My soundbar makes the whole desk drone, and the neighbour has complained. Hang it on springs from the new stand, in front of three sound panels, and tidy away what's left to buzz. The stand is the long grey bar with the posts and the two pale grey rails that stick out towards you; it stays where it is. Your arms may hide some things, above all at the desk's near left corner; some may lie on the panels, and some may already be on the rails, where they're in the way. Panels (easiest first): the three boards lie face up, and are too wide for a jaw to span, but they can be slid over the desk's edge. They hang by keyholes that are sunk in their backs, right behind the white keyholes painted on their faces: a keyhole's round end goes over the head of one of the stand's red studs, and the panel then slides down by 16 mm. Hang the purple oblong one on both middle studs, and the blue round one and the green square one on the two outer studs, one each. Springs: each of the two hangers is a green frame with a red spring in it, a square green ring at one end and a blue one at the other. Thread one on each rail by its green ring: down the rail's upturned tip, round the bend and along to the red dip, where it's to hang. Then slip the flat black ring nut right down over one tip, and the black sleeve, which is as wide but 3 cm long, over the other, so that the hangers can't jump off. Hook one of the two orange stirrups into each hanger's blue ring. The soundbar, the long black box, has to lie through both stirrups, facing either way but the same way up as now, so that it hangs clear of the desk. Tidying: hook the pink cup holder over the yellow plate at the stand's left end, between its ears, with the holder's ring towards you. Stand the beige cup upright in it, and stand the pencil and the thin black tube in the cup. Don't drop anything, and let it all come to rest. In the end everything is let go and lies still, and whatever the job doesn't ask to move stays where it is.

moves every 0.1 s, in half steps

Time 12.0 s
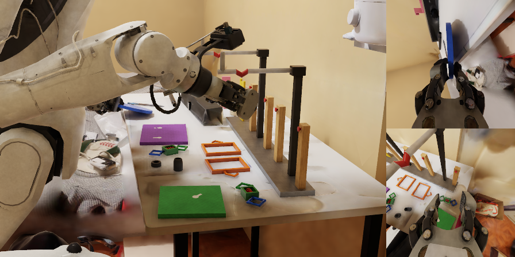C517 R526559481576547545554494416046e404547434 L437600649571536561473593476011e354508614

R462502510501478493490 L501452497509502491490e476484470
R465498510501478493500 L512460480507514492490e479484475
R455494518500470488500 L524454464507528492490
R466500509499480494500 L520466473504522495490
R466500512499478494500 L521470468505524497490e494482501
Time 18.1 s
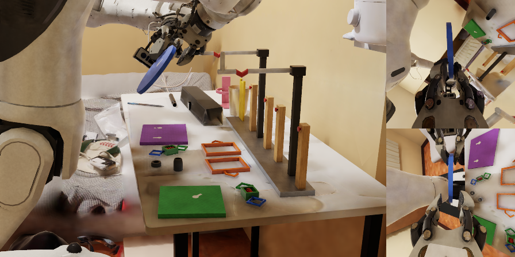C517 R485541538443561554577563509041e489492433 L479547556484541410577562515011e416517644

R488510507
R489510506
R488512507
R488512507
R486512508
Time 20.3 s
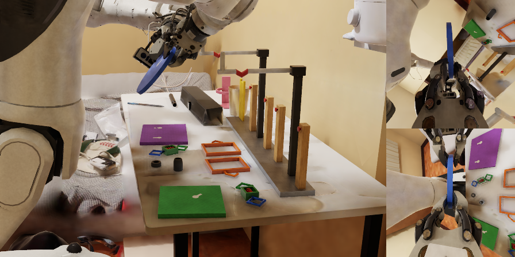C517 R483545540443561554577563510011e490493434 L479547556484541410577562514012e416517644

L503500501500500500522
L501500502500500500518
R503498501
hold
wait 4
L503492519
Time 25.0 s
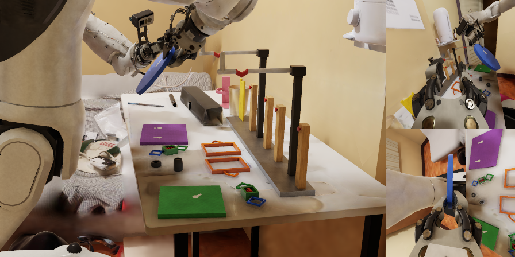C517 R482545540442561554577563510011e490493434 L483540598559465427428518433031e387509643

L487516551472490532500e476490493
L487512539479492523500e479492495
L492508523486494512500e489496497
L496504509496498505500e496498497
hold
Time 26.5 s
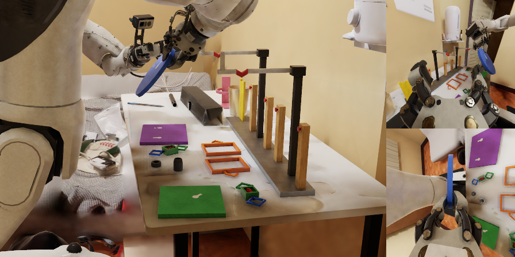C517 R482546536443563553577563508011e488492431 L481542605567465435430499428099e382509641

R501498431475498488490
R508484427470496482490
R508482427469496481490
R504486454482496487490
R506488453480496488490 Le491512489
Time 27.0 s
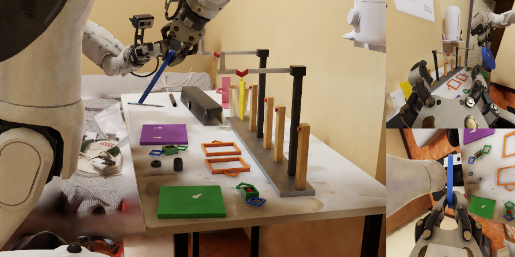C517 R483543520451579536584554497011e486483426 L481542604567465435430499428099e381510641

R508488436471496484490 Le491514487
R507488455479498487490
R507488455479496487490e492442498
R508490436470496482490e490430499
R513484429465496478490
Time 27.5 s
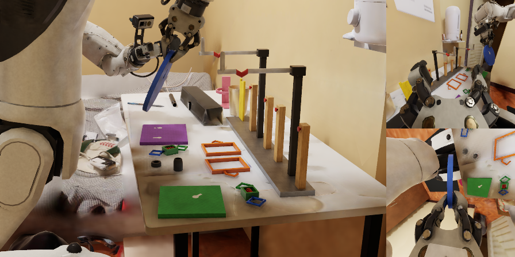C517 R486541506462591514591540487011e484471424 L482542605567465435430499428099e380511639

R512486430465494478490
R513488431465494478490 Le495510491
R513488433467494477490e485436510 Le494510489
R513490433467494477490e479420516
R517490431466494475490
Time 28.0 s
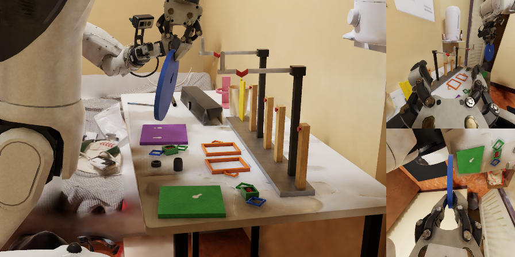C517 R489538489481597484597517483011e480457426 L481542605567465435430499428099e379512638

R519494430466494475490
R517494431467492477490e478434526
R520496429466492475490e478440526
R524498427467492473490
R525506429472490474490
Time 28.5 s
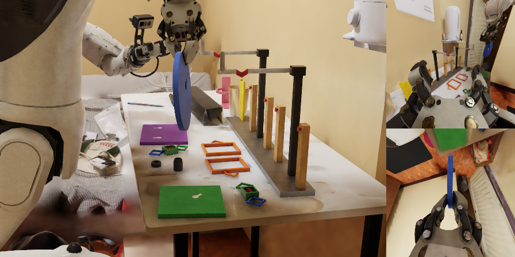C517 R495538471504590457599490488011e476445431 L481542605567465435430499428099e379512638

R528510430475490475490
R517508452482494485490e483460528
R522518461491492487490e481458528
R541522455492488482490
R542530447494488481490
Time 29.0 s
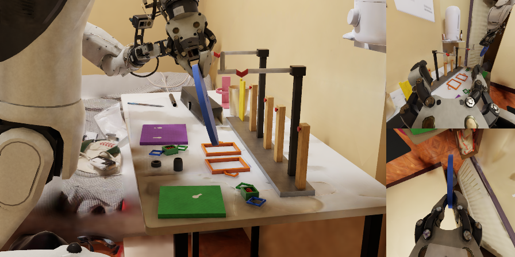C517 R504543459524583450596471499011e473440434 L481542605567465435430499428099e379512638

R543540467508486489490
R546548484518486495490e490500482
R545544491519488497490e491502484
R549538498521488500490
R550542511528488505490
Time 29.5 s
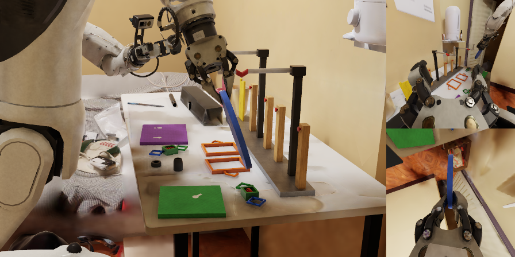C517 R516554459533589469594467506011e472443428 L481542605567465435430499428099e379512638

R534530508521494505490
R535528513522494506490
R544534526531490510490
R552536528534490511490
R553534530535492513490e510552472
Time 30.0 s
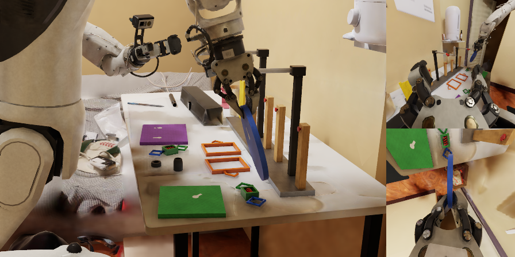C517 R525561465528596493596473508011e472450421 L481542605567465435430499428099e379512638

R555530534535492513490e516554480
R556526535535492513490
R555522538534492516490
R559518536533494518490
R557512533529494516490
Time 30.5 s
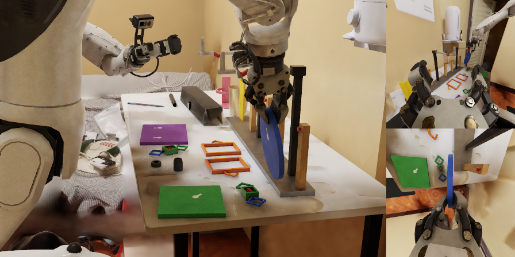C517 R540567476511595529599486509011e478462421 L481542605567465435430499428099e379512638

R549510528523496513490
R538508523517496511490
R524506514510498506490
R522504511509498504490 Le496508493
R518502513510498506490 Le496508493
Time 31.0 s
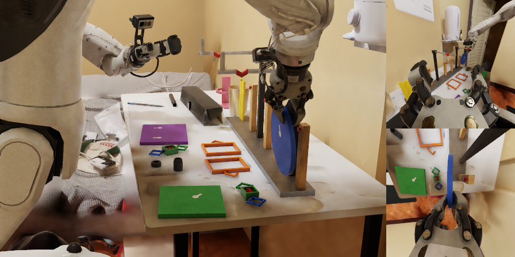C517 R547568481503590542599492511011e484469426 L481542604567465435430499428099e379513637

R520502512507498505490
R515502510506498503490
R513502507506498503490
R509502504e513498523
R510502506504500503490e512494525
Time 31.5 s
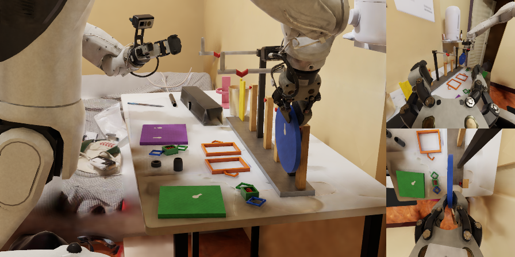C517 R550568484499588548599495511011e487472430 L481542605567465435430499428099e379513637

R509500504
R510500501502498504490
R505502504
R505502502
hold
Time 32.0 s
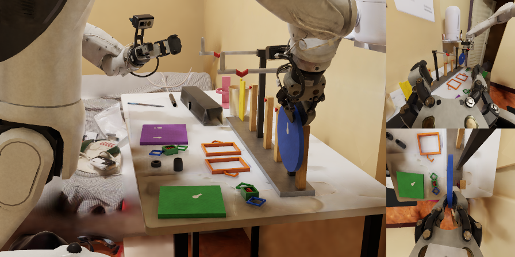C517 R552568484497587549599496512011e489473433 L481542605567465435430499428099e379513637

hold
hold
R509496500502500499490
R515494499
R514494497
R509498500
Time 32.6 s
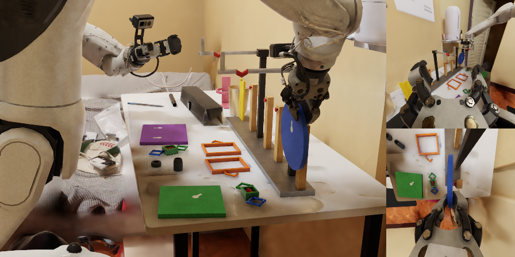C517 R554567484498587550599496512011e489474434 L481542605567465435430499428099e379513637

R507500501e506492519
R507500501e509490525
R511500496
R514500497
R512502500
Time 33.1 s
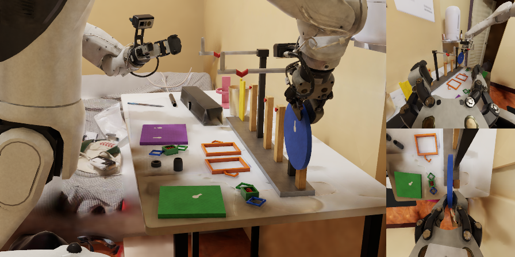C517 R556567485497587550599496512011e491473438 L481542605567465435430499428099e379513637

R509500500
R507498501e504496511
R504498500e503494510
R504498498
R504498498
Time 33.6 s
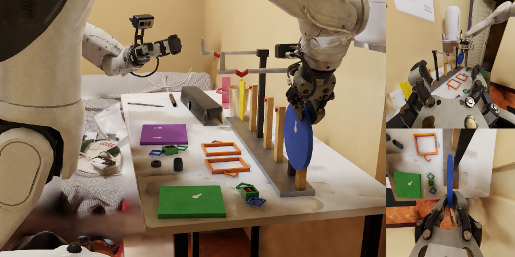C517 R556567485497587550599496512011e491473439 L481542605567465435430499428099e379513637

R504498500
R504498500
R504498500
R504498498
R504498498
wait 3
R504498500
R504498500
R502500499
R502502499
R502506499e505494518
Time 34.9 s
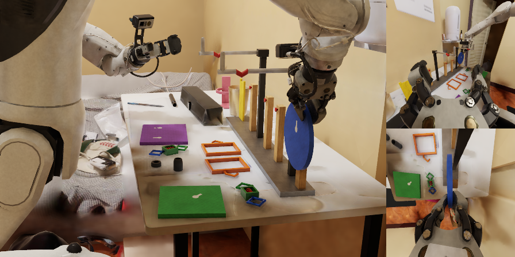C517 R557567485498586550599496512011e491473440 L481542605567465435430499428099e379513637

R500510500e506494519
R501512497
R501514497
R501512497
R500506500
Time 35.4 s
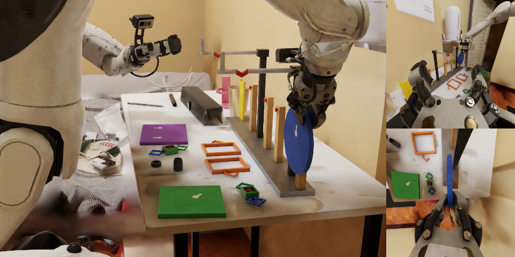C517 R557570484498586550599496512011e492473442 L481542605567465435430499428099e379513637

Re503496510
Re503496510
hold
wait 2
R500508500
R498512501503500501490
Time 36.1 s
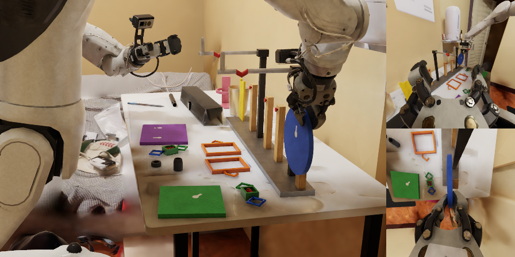C517 R557570485498586550599496512011e492473443 L481542605567465435430499428099e379513637

R498512501
R500506500
hold
hold
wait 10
R500504500500500500516
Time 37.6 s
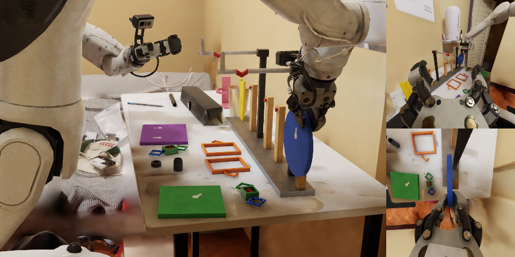C517 R557571485498586551599496512011e493474443 L481542605567465435430499428099e379513637

R500504500500500500516
R497502499500500500514
R496502500
R495480487e498480505
R497458474e495468498
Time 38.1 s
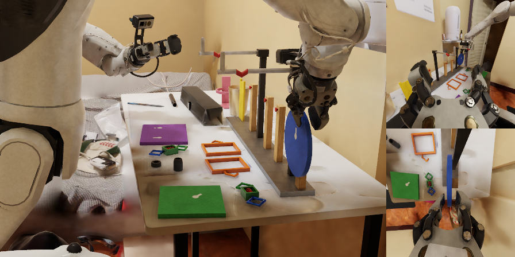C517 R557569483498586552599495512026e492472443 L481542605567465435430499428099e379513637

R484456454496498500500
R464468447496496500500
R469484465
R461500476498496501538
R442514473497492499538e480464481
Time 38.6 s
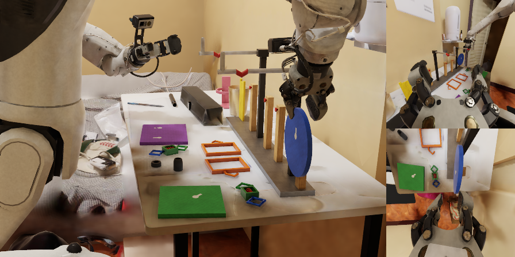C517 R551564474498587549599493515047e488463436 L481542605567465435430499428099e379513637

R428520464496490500526e475460475
R425520475497490499508
R423520488501490497500
R418520492502488499500
R421522502502486499500
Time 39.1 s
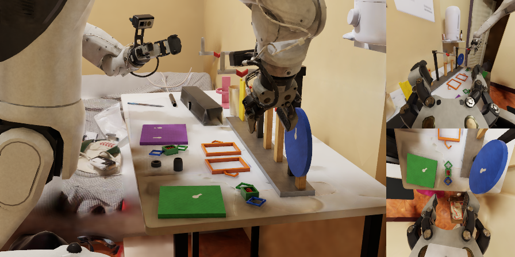C517 R535568470497588548597490524063e482456430 L481542605567465435430499428099e379513637

R423524510504488498500
R424526515504488498500
R425528521503488501500
R430528530503488501500
R431528533503490501500e494512481
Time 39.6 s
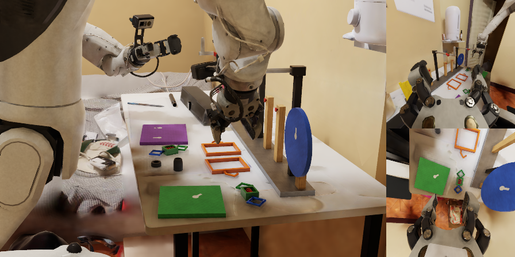C517 R517575475495586550593486534063e479455425 L481542605567465435430499428099e379513637

R433532537503492501500e499518485
R437534544504492503500
R436534545500492504500
R442536548498494505500
R447538552497496506500
